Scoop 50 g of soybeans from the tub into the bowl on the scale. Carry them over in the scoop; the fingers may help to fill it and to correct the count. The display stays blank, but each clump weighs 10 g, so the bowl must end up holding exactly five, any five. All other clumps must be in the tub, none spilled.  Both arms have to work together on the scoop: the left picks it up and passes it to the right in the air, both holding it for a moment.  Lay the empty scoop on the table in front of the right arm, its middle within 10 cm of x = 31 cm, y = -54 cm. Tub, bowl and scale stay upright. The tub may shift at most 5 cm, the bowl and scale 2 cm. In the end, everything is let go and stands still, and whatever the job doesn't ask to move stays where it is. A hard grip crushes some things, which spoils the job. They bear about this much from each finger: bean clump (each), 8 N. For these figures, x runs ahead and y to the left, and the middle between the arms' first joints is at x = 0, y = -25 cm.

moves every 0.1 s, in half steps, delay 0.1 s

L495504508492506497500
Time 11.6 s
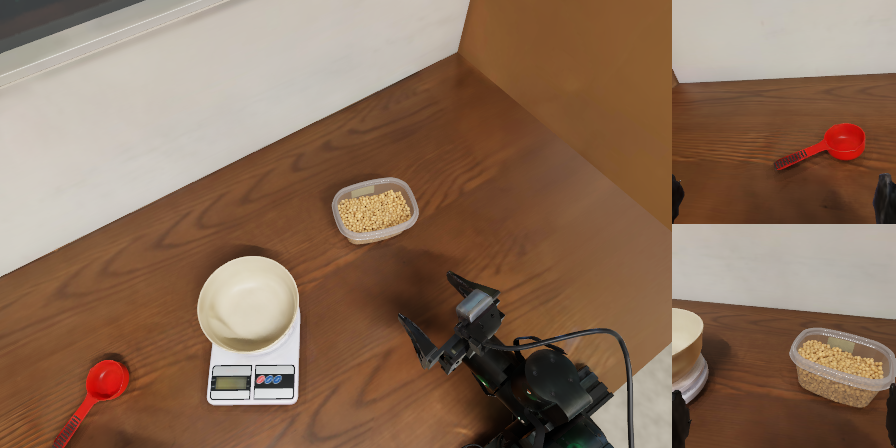C562 R531653300438510578577492563090 L422656227431514571573515567090

L489506517485512497500
L484510528473522494496
L485498541468532498495
L485486548467540500494
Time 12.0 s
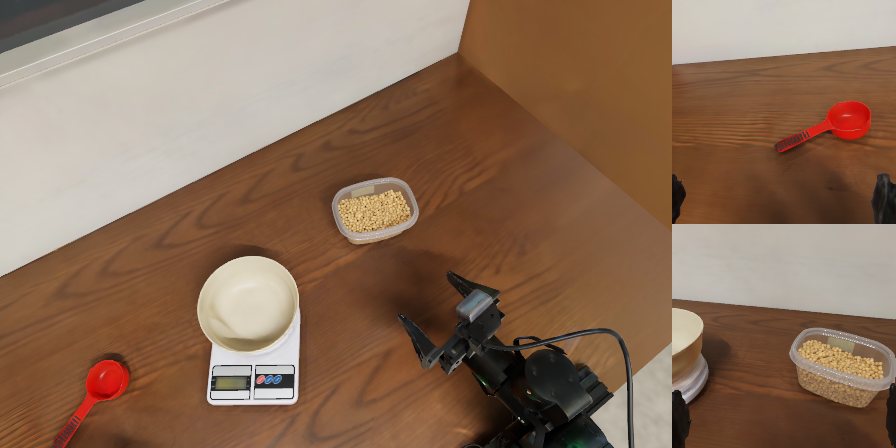C562 R531653300438510578577492563090 L418661229436529571577518562086

L487486553467544500500
L485484552467546503500
L484482554469546504500
L482484550469544504494
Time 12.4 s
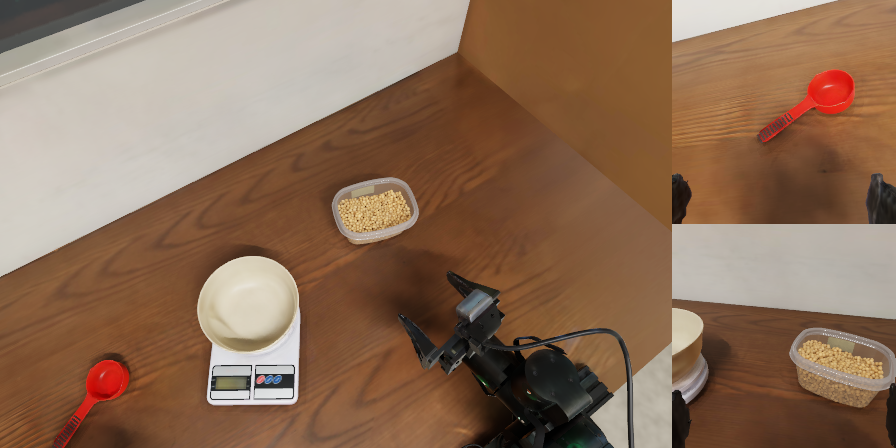C562 R531653300438510578577492563090 L414664235452548573588524541083

L477484550469542504494
L473484549469542504494
L471484548470542506500
L470484550470542506495
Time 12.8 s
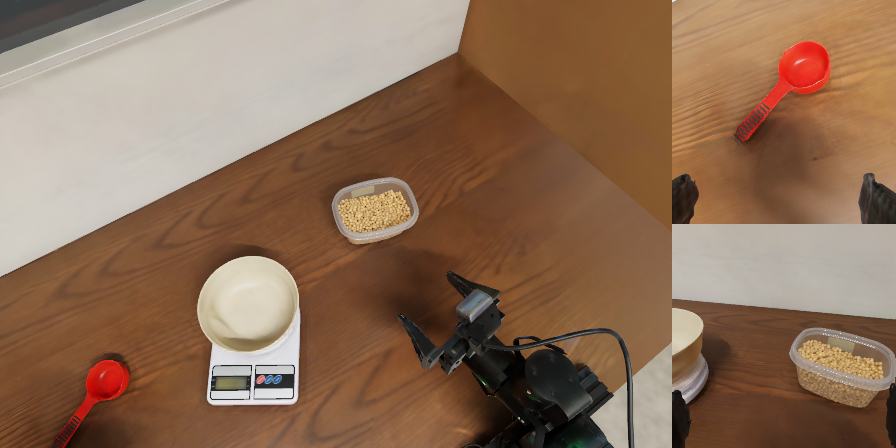C562 R531653300438510578577492563090 L411666241470567568595524518075

L470486550471542505500
L469488551471542505500
L469490551471542505500
L469492551471540505494
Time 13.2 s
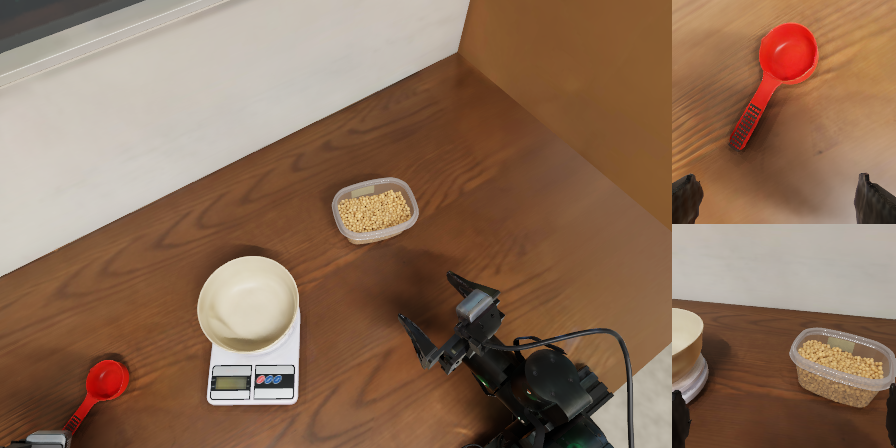C562 R531653300438510578577492563090 L407667247486581557598520495072

L464496551469540504494
L463498550469538504494
L461500549469538504500
L462500547469538504495
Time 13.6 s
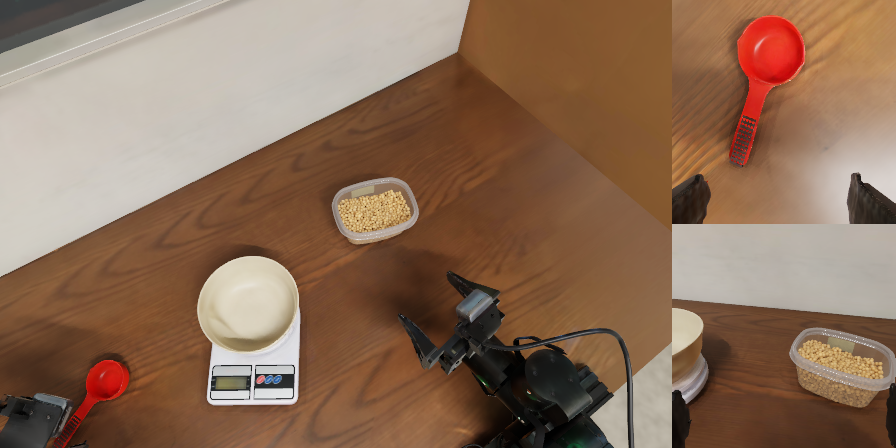C562 R531653300438510578577492563090 L403669253498591542596513476064

L462502547469540504500
L462510547467540503500
L459518548467538503500
L469532537478530505500
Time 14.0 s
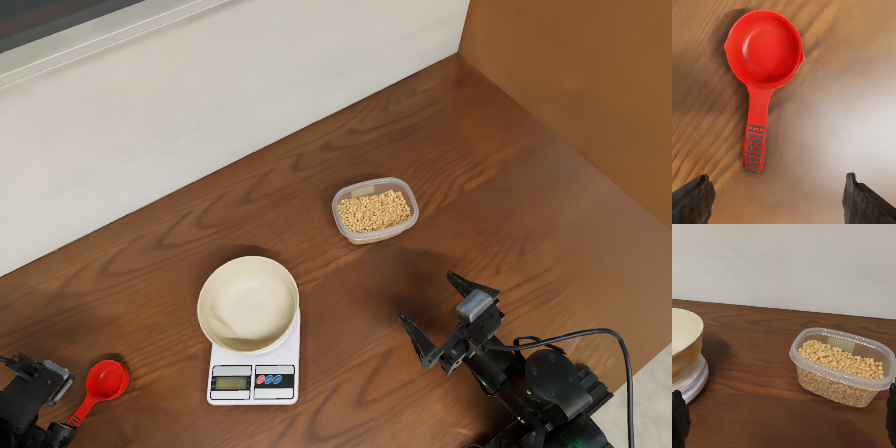C562 R531653300438510578577492563090 L398670259508597522590502457060

L477538524490520505500
L488534511495512504500
L491528511496508502500
L494526513499508502500
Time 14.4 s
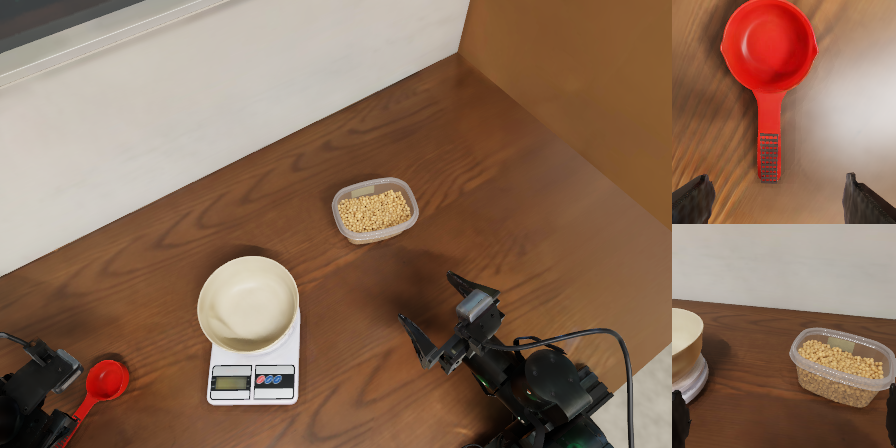C562 R531653300438510578577492563090 L395676261509599513586499449060

L497526512499506502500
L498524511500506500500
L503528507497506498500
L504534505495506497500
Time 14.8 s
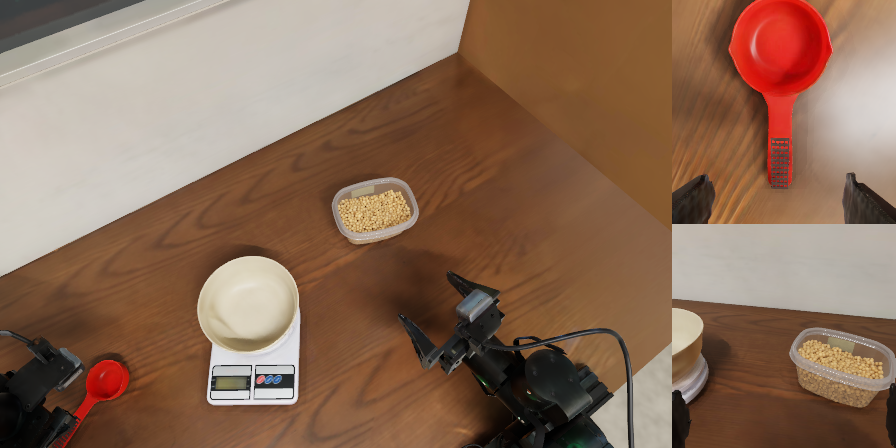C562 R531653300438510578577492563090 L394678263507599513585501448060

L504532505495504497500
L504524505
L504518505
L504516505
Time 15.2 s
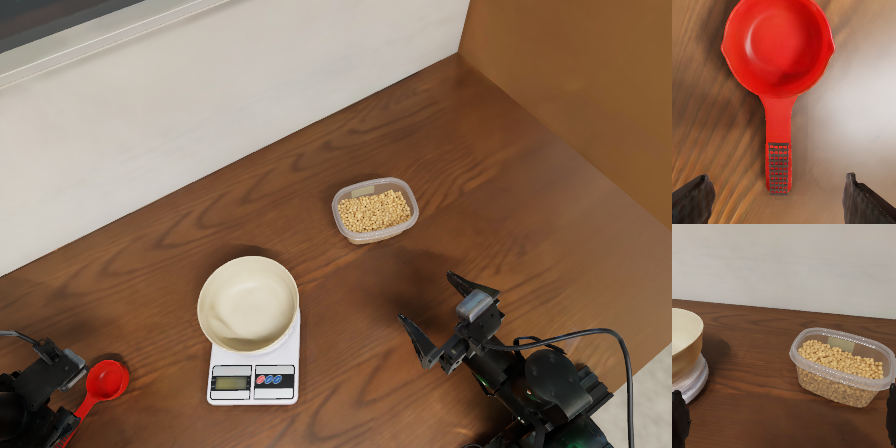C562 R531653300438510578577492563090 L394680262508599512585499447060

L506516506
L506516506
L507516504
L505516503
L505516503
L505516503
L505516503
L505516503
L505514503
L505508503
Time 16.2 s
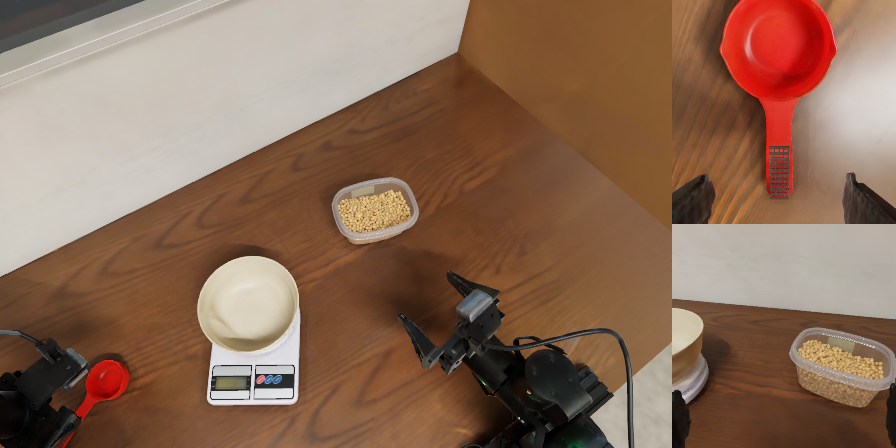C562 R531653300438510578577492563090 L394681263508599511585499447060

L503502502
hold
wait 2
L501516503
L499532504
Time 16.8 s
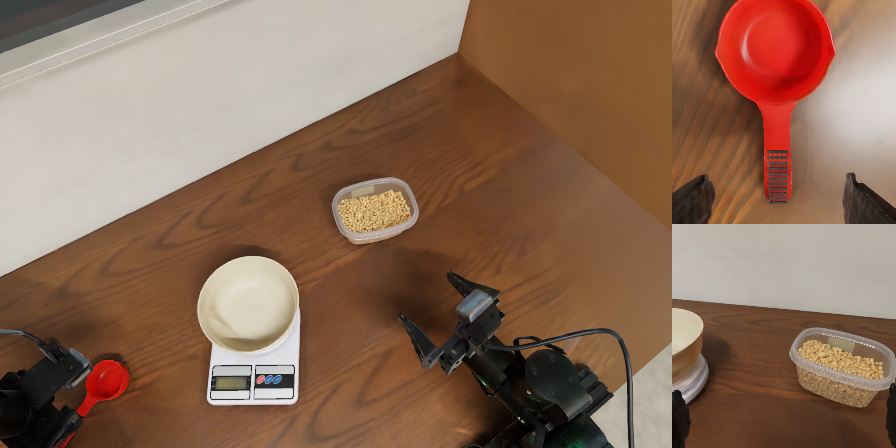C562 R531653300438510578577492563090 L394682263508599511584499446060

L501552503
L502566501497498498500
L504562501
L506554499
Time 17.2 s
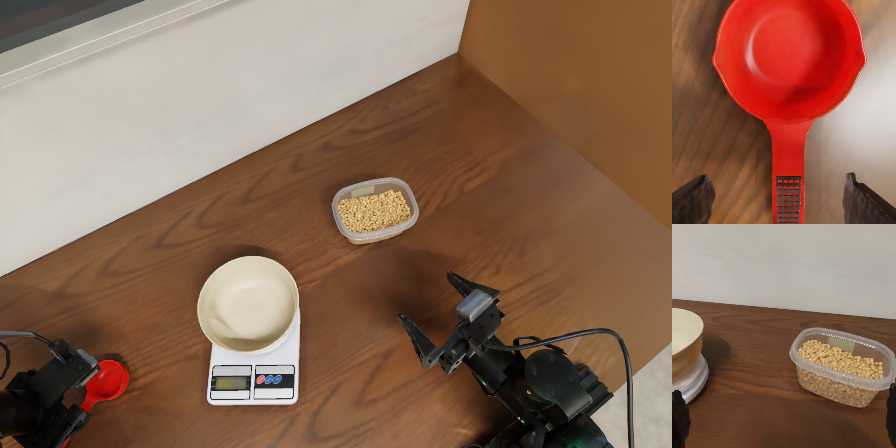C562 R531653300438510578577492563090 L393691265508599512584500446060

L504538498
L502530497
L501518496498496499460
L501510496498496499460
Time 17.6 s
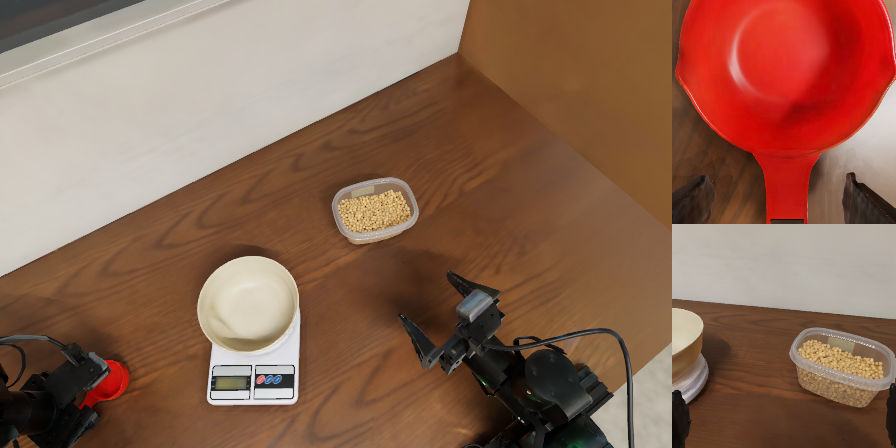C562 R531653300438510578577492563090 L394696265508599511584499446039

L501506496498496499461
L501506496498496499479
L501506496498496499483
L501506496498496499483
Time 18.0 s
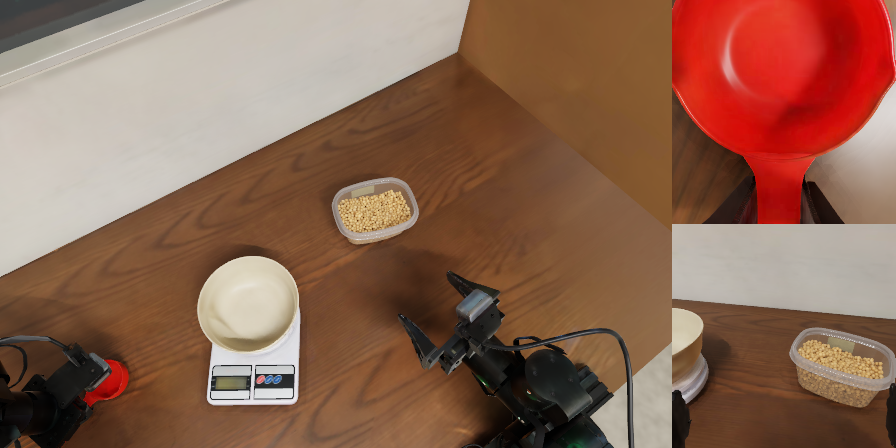C562 R531653300438510578577492563090 L394697265508599511584499446018

L501506496498496499483
L501508496
L502492497498492499490
L507476497497486498490
R492496495498496499500 L511446498496476499490
R486492488498490496500 L512418500497468501490
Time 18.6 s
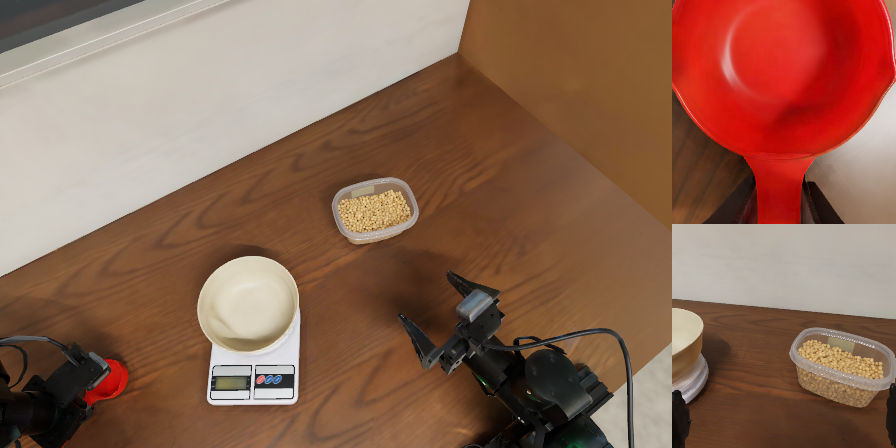C562 R531653300438510578577492563090 L395696264510599509587495451018

R483490486496488495500 L506400509501466506490
R474476478495482492491 L495376523507464512490
R461458468497474491491 L491358528510462514490
R460450467500474493494 L492366526510464514490
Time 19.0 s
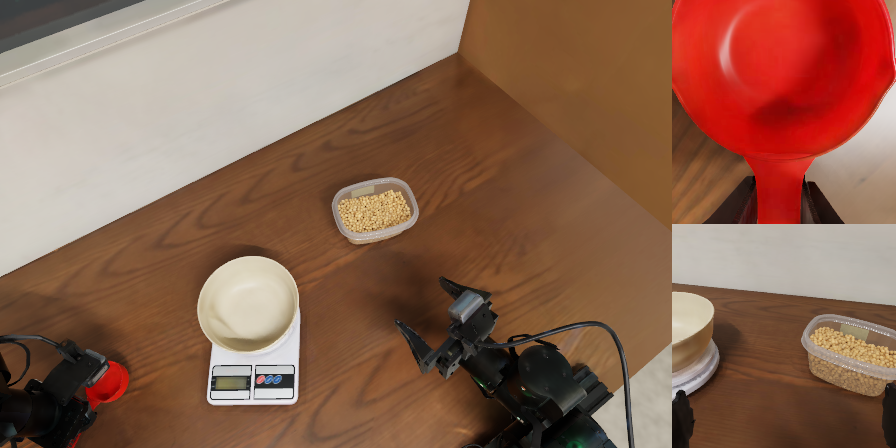C562 R528655298433519572572493569082 L399687262512599504594490466018

R455450463498470492493 L500370522511460512490
R451450461497468491493 L508372517510456511490
R460454469498472492500 L506388516510462511490
R456452464498470492493 L513390520510460511490
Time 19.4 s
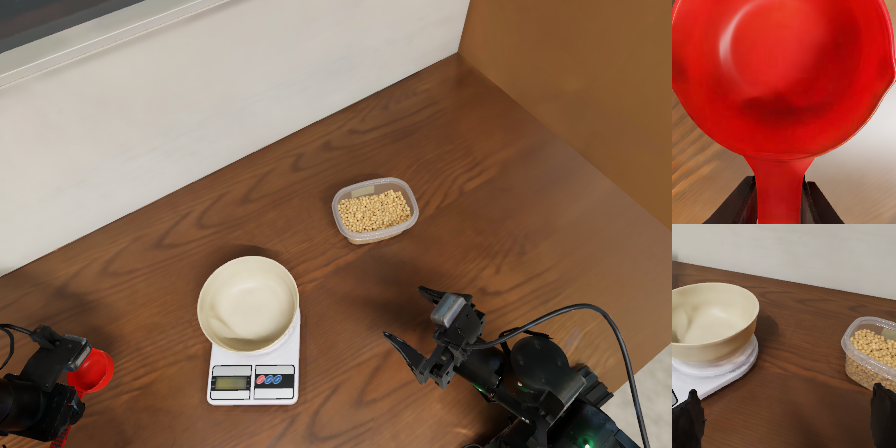C562 R522651293426525562562493578076 L401676263511599504598490482018

R451450458498466489493 L523392515508454510490
R441444452496460488491 L536394514506448509490
R441442452495458490493 L542394516507446512490
R439444451495458490490 L545404515508444513490
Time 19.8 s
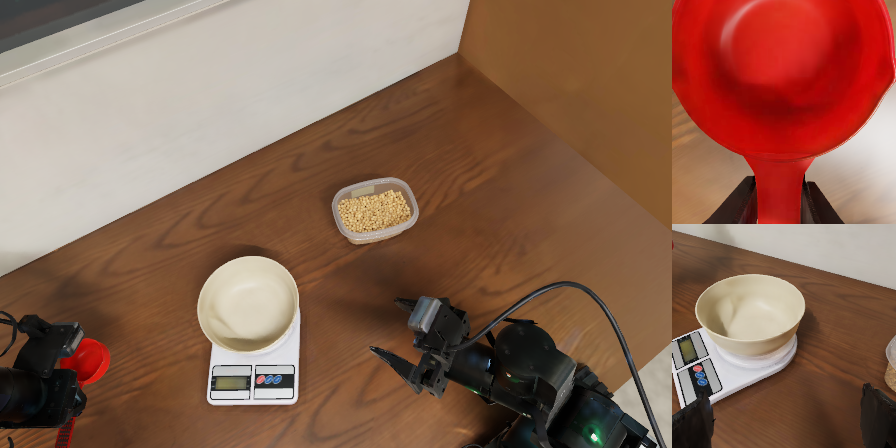C562 R513647286418537544545494589064 L408666265510600503599490506018

R438444448495456490493 L549412513507442512490
R438442448494456491491 L554424509506440509490
R438442448494456491494 L558432507505440508490
R434446447494456491492 L561436506505438508490
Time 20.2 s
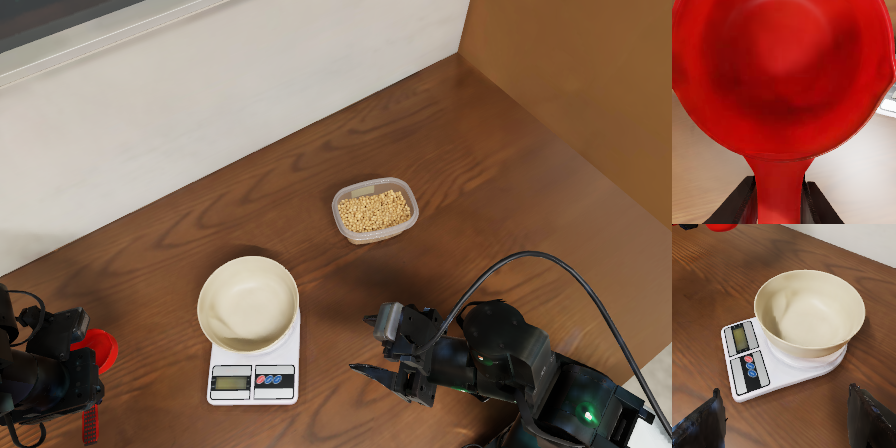C562 R505643279415546526527497596054 L416660267507600503596493529018

R428452449493456493494 L565442499504438505490
R427478462497466498495 L566448498502438504490
R430502476501478503500 L565450495502438504490
R445512486502488504500 L564452497501438506490
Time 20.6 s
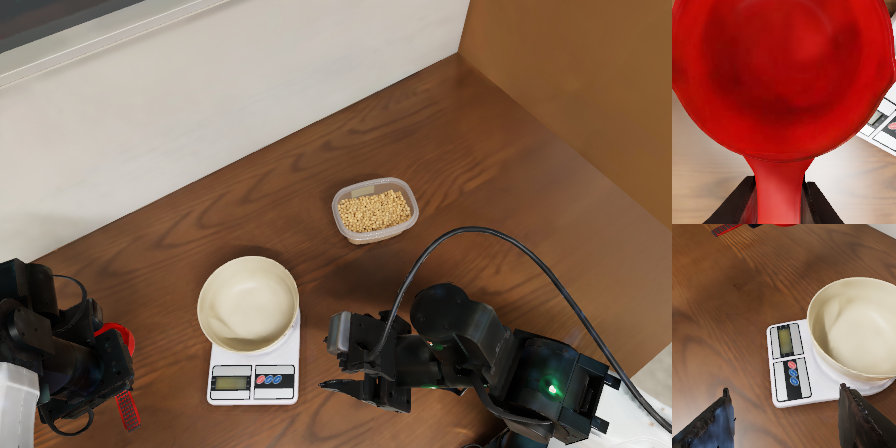C562 R492641272415552505507501600046 L429655270506600503582493556018

R461516494 L565454495501438506490
R481516500 L565458495501438506490
R492516502 L563462495502438504490
R498510503 L564470494502438504490
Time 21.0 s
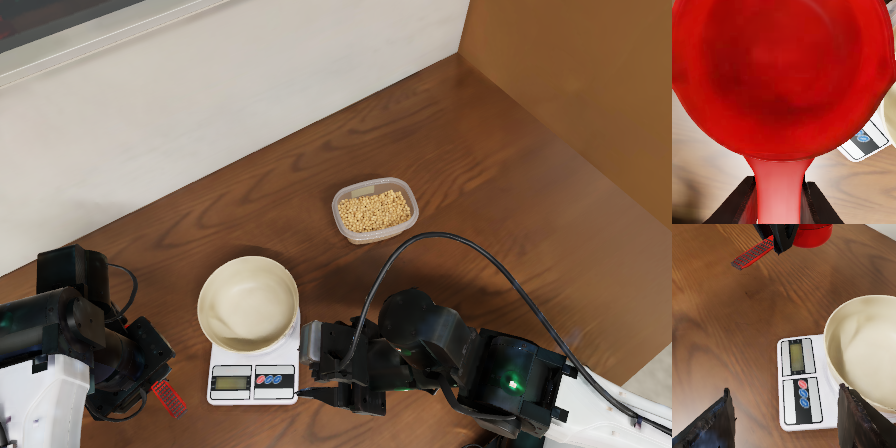C562 R488642271414551502503501600046 L442653271505600501565496576018

R498506503 L564476494502438504490
R498506503 L565480495502438504490
R498506503 L563482495502438504490
R498506503 L538478496504452505490
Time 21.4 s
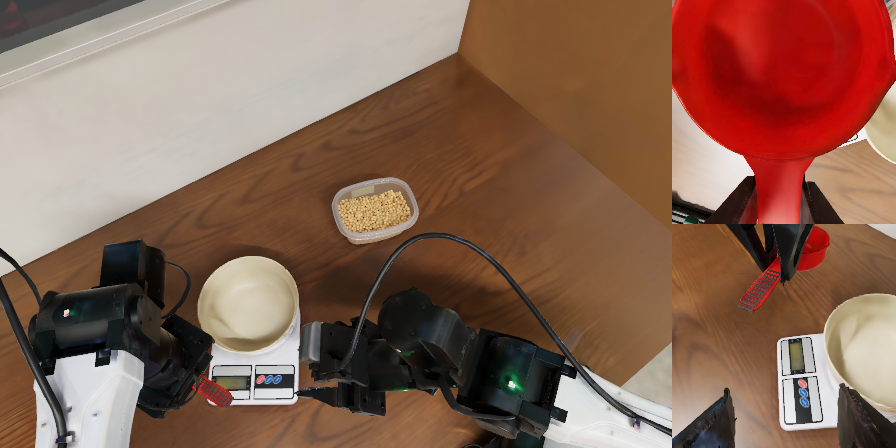C562 R488642271414551502503501600046 L454655271505600497542500591018

R498506503 L533476497507456504490
R498506503 L530478498507460504490
R498506503 L534480499507464504490
R499506502 L525476498507472504490
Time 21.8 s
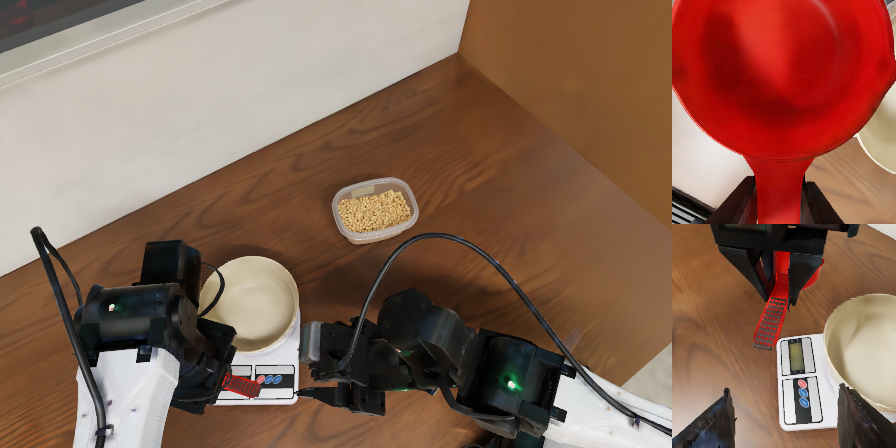C562 R488643271414551503504501600046 L460657271505600496524502597018

L518476498507474504490
L514476497508478503490
L516478498508480503490
L516476498508482503490
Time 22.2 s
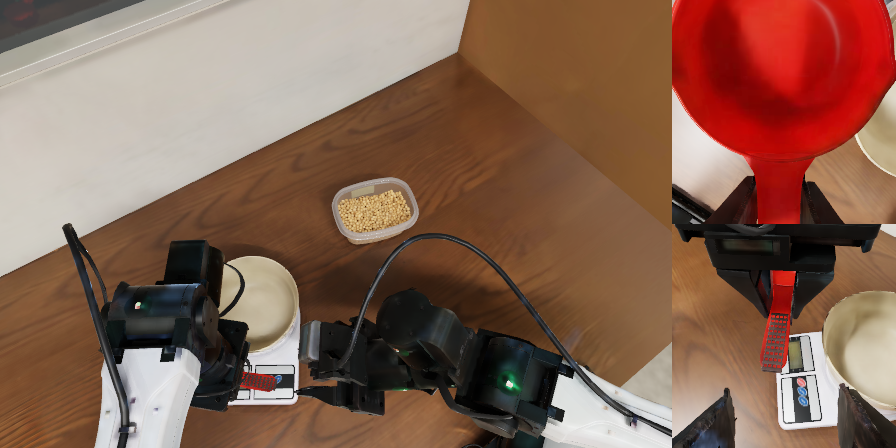C562 R488643271414552503504501600046 L464657272505600496513503599018

L516476498506484502490
L514476497506484502490
L513478499506486502490
L508478498506490502490
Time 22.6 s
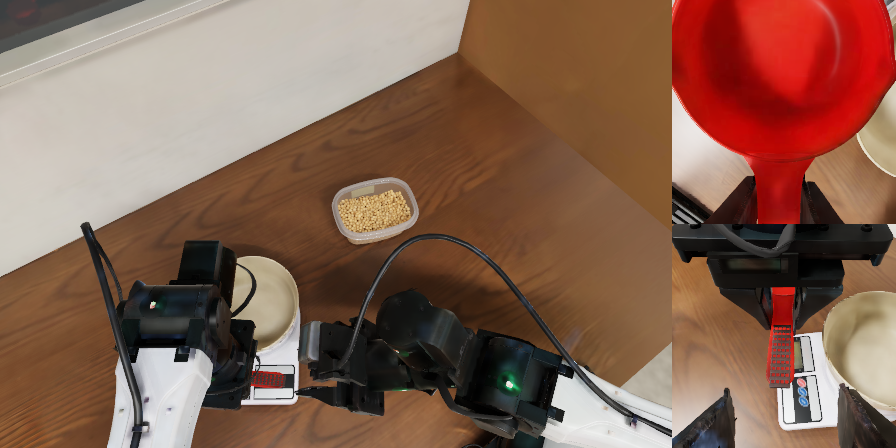C562 R488643271414551503504501600046 L467657272505600496506504600018

L504478498506494502490
L501478498508496503490
L499478497508498503490
L499478497506500502490
